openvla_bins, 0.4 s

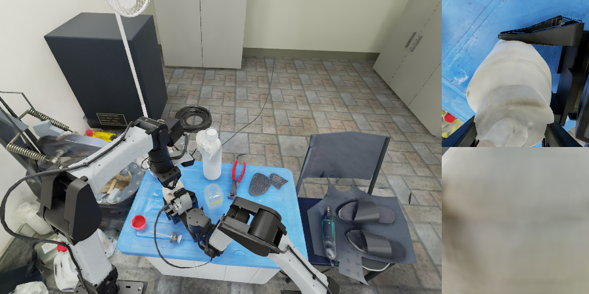R -175 181 835, -59 -58 56, 80 -47 37, 73. L -177 118 760, 2 67 74, 64 57 -52, 44. Camera 791, 2 -69 -72

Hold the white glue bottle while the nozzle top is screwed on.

127 128 127 129 127 124 86 126 126 126 129 116 113 152
